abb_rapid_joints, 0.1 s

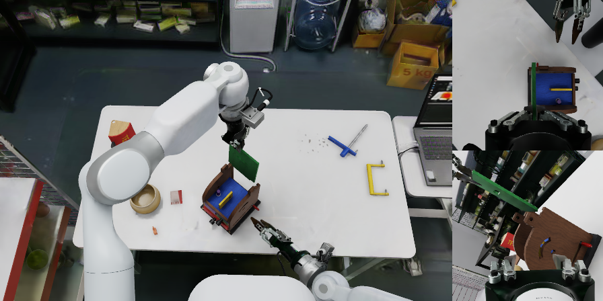R joints -23 18 -61 121 113 24 -5, 404 -80 179, 72 64 -29, 14 -53 -83, 62. L joints 127 86 -82 -53 -48 -4 79, 576 -19 322, -8 -10 -99, -76 65 0, 6. Camera 48 -13 1338, 46 3 -89, 3 -100 -2
T_ROB_R: MoveAbsJ [-22.9,18.2,-61.3,121.4,112.9,24.3,-5.1], vmax, fine, tool0;
T_ROB_R: g_MoveTo 61.9;
T_ROB_L: MoveAbsJ [126.6,86.2,-82.2,-53.4,-47.6,-4.1,78.9], vmax, fine, tool0;
T_ROB_L: g_MoveTo 5.9;

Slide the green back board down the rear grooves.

T_ROB_R: g_MoveTo 63.0;
T_ROB_L: MoveAbsJ [126.7,86.1,-82.5,-53.1,-47.7,-4.1,79.1], vmax, fine, tool0;
T_ROB_L: g_MoveTo 0.0;
